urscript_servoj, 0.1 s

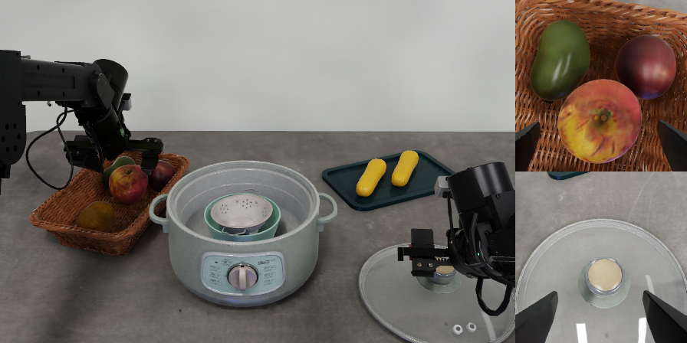R joints 17 35 25 -33 13 16, 231 -287 109, 72 -6 -69, -8 -100 0, 65. L joints -9 121 101 -39 0 -2, 525 226 89, 48 -5 -87, -12 -99 0, 87. Camera -331 -7 581, 86 -2 -50, -2 -100 0
servoj([0.2892, 0.6062, 0.4347, -0.5742, 0.2353, 0.2755]) # right
rq_move(66) # right
servoj([-0.1597, 2.1202, 1.7590, -0.6733, -0.0035, -0.0398]) # left
rq_move(2) # left

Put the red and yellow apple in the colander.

rq_move(62) # right
servoj([-0.1605, 2.1682, 1.7343, -0.6102, -0.0116, -0.0475]) # left
rq_move(0) # left
